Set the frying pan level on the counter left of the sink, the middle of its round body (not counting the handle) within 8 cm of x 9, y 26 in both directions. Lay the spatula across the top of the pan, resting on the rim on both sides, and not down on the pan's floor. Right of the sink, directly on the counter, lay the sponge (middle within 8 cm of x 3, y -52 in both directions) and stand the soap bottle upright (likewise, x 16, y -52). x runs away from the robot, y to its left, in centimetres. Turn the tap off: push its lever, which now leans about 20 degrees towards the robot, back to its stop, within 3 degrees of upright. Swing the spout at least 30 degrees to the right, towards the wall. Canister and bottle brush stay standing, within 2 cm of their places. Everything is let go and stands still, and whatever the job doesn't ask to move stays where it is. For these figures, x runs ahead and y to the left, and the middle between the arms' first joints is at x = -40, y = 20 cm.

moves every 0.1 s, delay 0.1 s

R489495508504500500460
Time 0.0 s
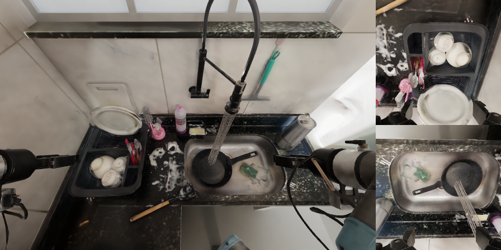C555 R580615296497588547400497499087 L399613296501587549400502500088

R477490517508499500460
R457481531515499500460
R440474543521498499490
R426468553526498500460
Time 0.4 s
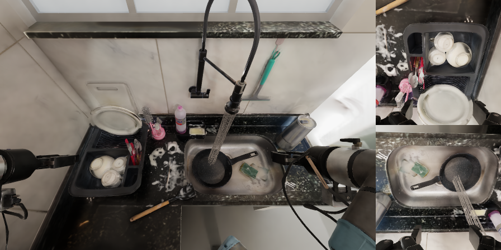C555 R575613300497585552400498498064 L399613296501587549400502500088

R416464559529498500460
R410462562531498501460
R407460563532498501460
R409462564532498502467
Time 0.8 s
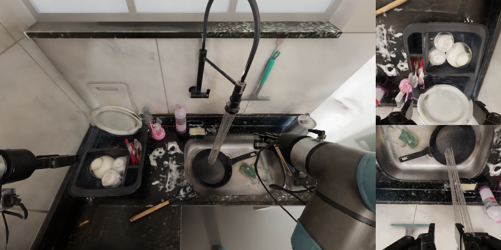C555 R555604316497569573400500496017 L399613296501587549400502500088

R413463565531498502482
R428472567529498502492
R443479570527498502493
R467487566522499502500
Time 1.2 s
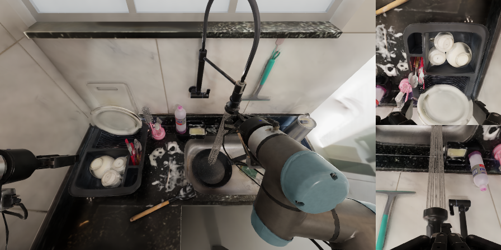C555 R538596331496551586400500495000 L399613296501587549400502500088

R486492561518499502500
R507495550512498501500
R522497540507497501500
R535498537504495501500
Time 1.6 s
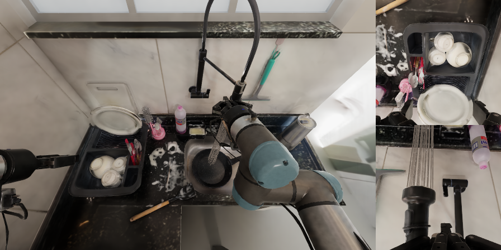C555 R533594347494536593400500493000 L399613296501587549400502500088

R544499536502493500500
R548499540501491500500
R550499543501489500500
R548498548501488500500
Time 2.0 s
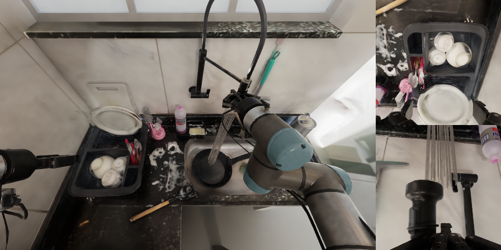C555 R543594356488535593401500487000 L399613296501587549400502500088

R545499551500488500500
R539499550500489500500
R533499548500490500500
R527499544500491500500
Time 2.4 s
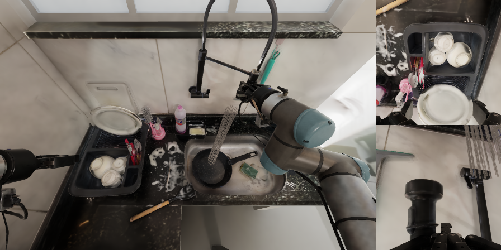C555 R552594366480535592402500478000 L399613296501587549400502500088

R523499541500491500500
R516499530500494500500
R511499520501496500500
R507500511
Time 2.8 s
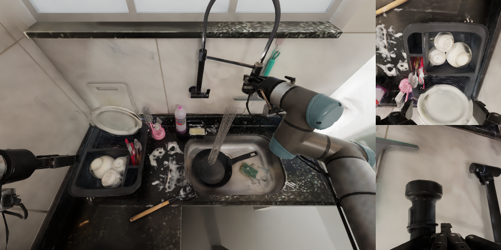C555 R558594375473535590404500471000 L399613296501587549400502500088

R504500506
R503499503
R502499502
hold
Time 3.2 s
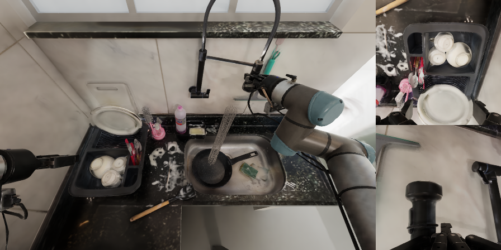C555 R559594377472534590405500470000 L399613296501587549400502500088

hold
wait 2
R489505494499502500500
R479510489499505500500
R463520485499509500500
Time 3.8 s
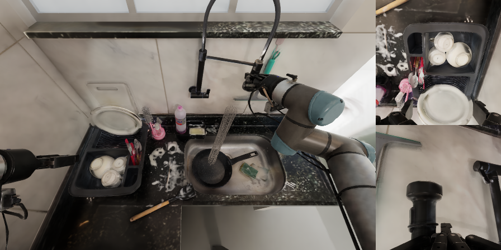C555 R559594377473534590404500471000 L399613296501587549400502500088

R449529482500512500500
R439542486500515500500
R433553490500517500500
R432562496500518500500
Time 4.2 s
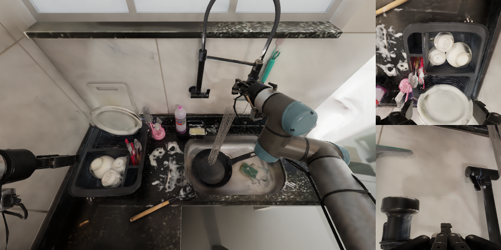C555 R547602374483534592402500482000 L399613296501587549400502500088

R432568502500518501500
R442562510500515501500
R452555517500512501500
R465543524500509500500
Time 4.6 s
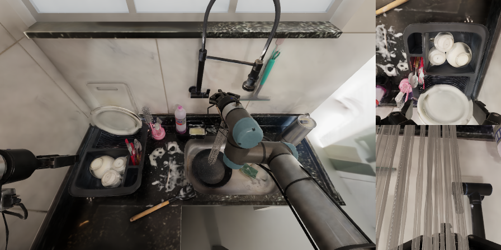C555 R532617376496534594400500496000 L399613296501587549400502500088

R475532530500506500500
R484522533500504500500
R490516533
R494510525
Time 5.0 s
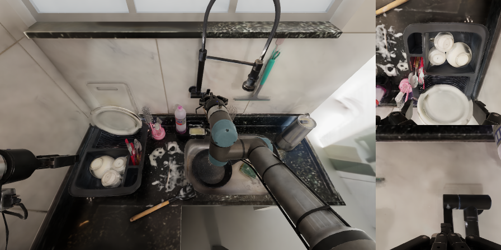C555 R527624384501534594400500501000 L399613296501587549400502500088

R496506516
R497504509
R497502504
R498502502
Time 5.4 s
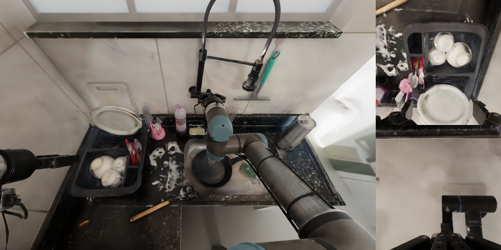C555 R526626387501534594400500501000 L399613296501587549400502500088

R498501500
R498501500
hold
hold
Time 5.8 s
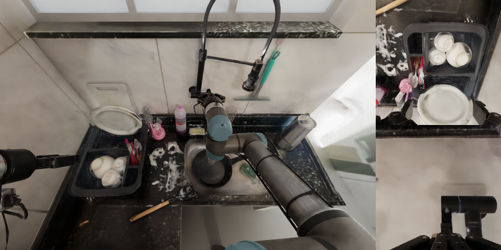C555 R526626388501534594400500501000 L399613296501587549400502500088

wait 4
R500500501
R500500502
R500500502
R500500503
R500500503
R500500503
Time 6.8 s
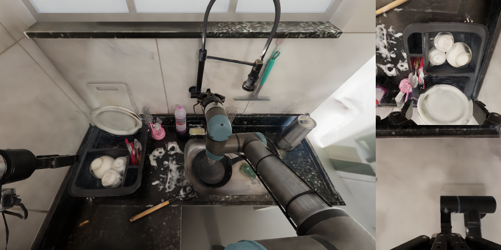C555 R526626388501534594400500501000 L399613296501587549400502500088

R500501504
R499501504
R499501504
R499501504
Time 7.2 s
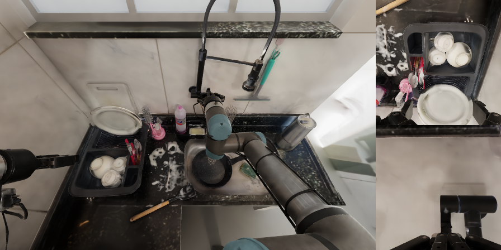C555 R526626389501534594400500501000 L399613296501587549400502500088

R499500504
R499500503
R499500503
R499501503
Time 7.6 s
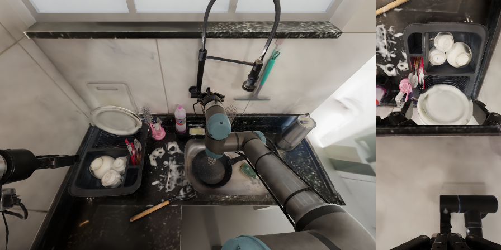C555 R525626390501534594400500501000 L399613296501587549400502500088

R499501503
R500501504
R500501504
R500500503
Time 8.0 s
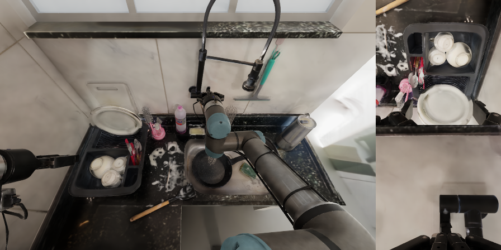C555 R525626391501534594400500501000 L399613296501587549400502500088

R500500503
R500500503
R500500503
R500500503
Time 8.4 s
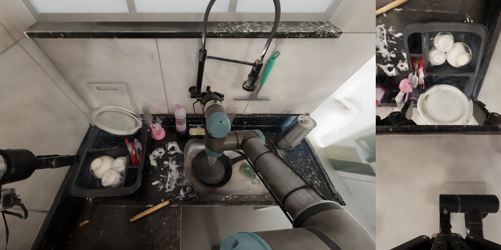C555 R525626391501534594400500501000 L399613296501587549400502500088

R500500503
R500501502
R500501502
R500501502
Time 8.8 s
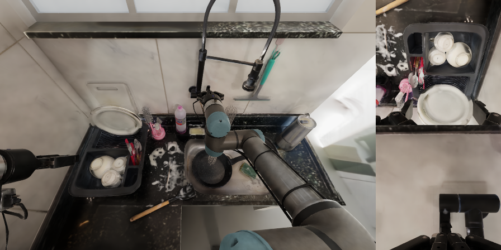C555 R525626392501534594400500501000 L399613296501587549400502500088

R500500503
R500500503
R500500503
R500500502
R500500502
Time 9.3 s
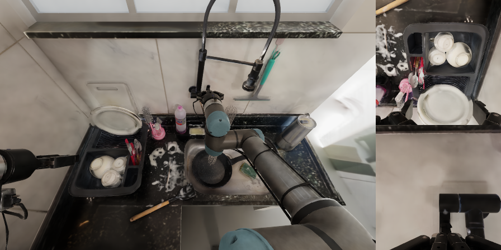C555 R525626393501534594400500501000 L399613296501587549400502500088

R500500502
R500500500
hold
R500500499
R500500498
hold
R501501484
R502502471499500500500
R508510449493500500540
R513519431488500500540
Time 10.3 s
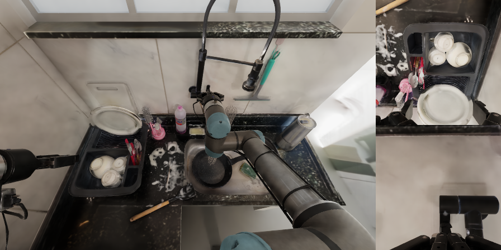C555 R525627390501535594400500501000 L399613296501587549400502500088

R524535422480499501540
R533548418474498502539
R544562426470497503524
R551573434467496505509
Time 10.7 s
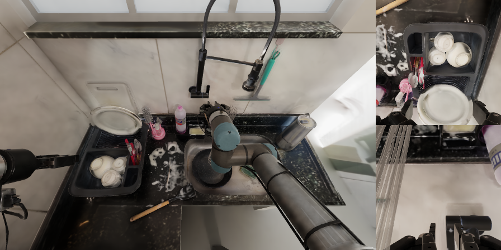C555 R531635370500551586400499500040 L399613296501587549400502500088

R556579441466496507500
R559583446465496509500
R561584448465497510500
R561584449465498511500
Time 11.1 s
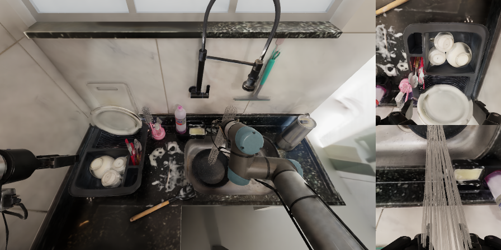C555 R543652358495570571400494498040 L399613296501587549400502500088

R561584449465498513500
R561584450465499514500
R561584450465500515500
R561585450465500515500
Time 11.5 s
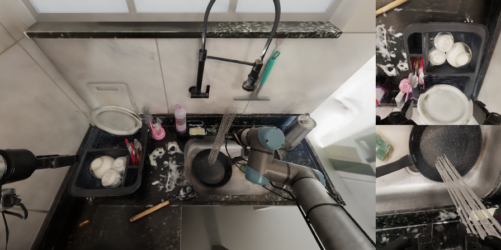C555 R558673346486587547401484500040 L399613296501587549400502500088

R557586453467501515500
R553589455469502514500
R542595461474502513500
R533600465477502511500
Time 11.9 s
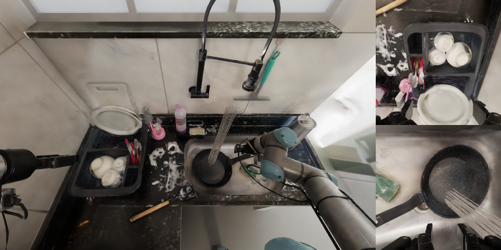C555 R573697333473595519404472508040 L399613296501587549400502500088

R519601473483502508500
R508600479488501506500
R500587486493501504500
R495573490496500502500
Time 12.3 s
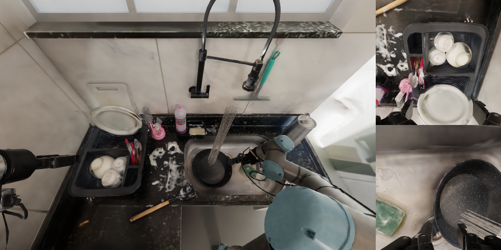C555 R577721327467594506407466513040 L399613296501587549400502500088

R495550494
R496531496
R497517497
R498509498
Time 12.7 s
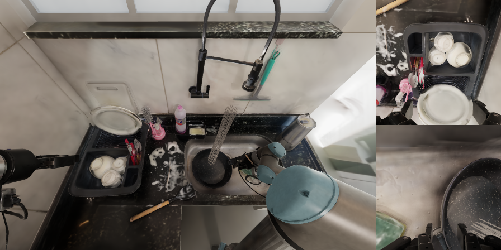C555 R577731326466594505407466514040 L399613296501587549400502500088

R499504499
hold
hold
R501497500
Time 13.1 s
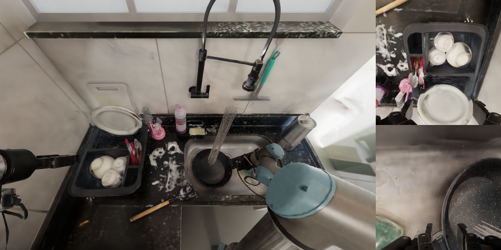C555 R576734326466594505407466514040 L399613296501587549400502500088

R501497500
R501497500
R501497501
R501498501
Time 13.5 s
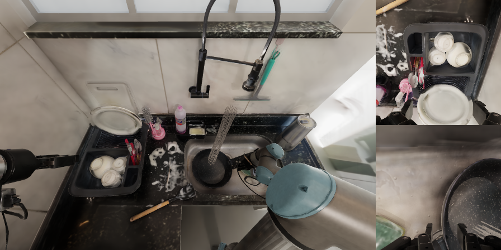C555 R576733326466594504407466514040 L399613296501587549400502500088

hold
hold
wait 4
R496513500
R492524500
